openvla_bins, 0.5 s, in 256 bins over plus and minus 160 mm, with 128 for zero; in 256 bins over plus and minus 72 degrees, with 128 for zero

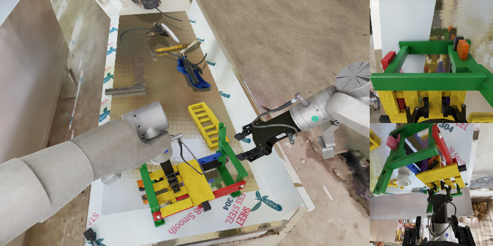R 137 53 553, -67 45 59, -9 75 -66, 51. L -34 163 667, 17 66 73, -36 -65 67, 21. Camera 694, 0 -68 -73

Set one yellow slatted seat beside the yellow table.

128 128 128 128 128 128 190 128 128 129 132 127 129 0
